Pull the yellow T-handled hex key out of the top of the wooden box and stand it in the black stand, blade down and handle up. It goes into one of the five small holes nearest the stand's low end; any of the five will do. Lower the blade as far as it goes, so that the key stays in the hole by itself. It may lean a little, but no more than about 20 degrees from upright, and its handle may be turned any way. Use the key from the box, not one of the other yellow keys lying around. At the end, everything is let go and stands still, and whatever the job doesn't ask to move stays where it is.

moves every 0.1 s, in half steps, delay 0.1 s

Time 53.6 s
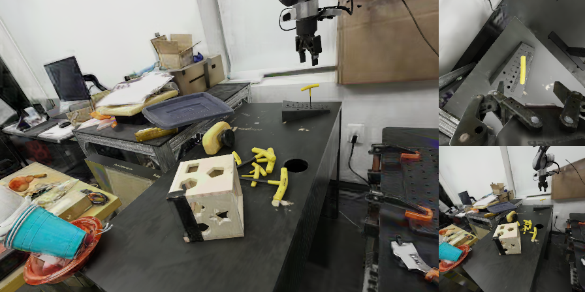C527 R582563494503600500517500401088e600448386

hold
hold
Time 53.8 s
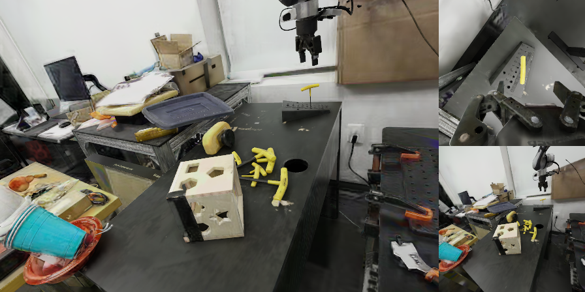C527 R582563494503600500517500401088e600448386

done
